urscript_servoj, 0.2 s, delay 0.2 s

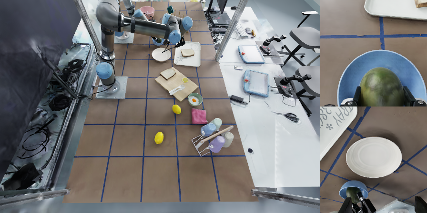R joints 95 -72 86 -85 -61 55, 502 -58 235, -34 47 -82, -81 -58 0, 88. L joints -87 -97 -157 20 88 3, 400 250 66, 58 0 -82, 0 -100 0, 59. Camera 423 -1126 1010, 1 49 -87, 100 0 1
servoj([1.6639, -1.2627, 1.4985, -1.4871, -1.0662, 0.9552]) # right
rq_move(0) # right
servoj([-1.5203, -1.6978, -2.7482, 0.3564, 1.5286, 0.0557]) # left
rq_move(82) # left

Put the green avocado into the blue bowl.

servoj([-1.5207, -1.5882, -2.7312, 0.2286, 1.5290, 0.0558]) # left
rq_move(27) # left
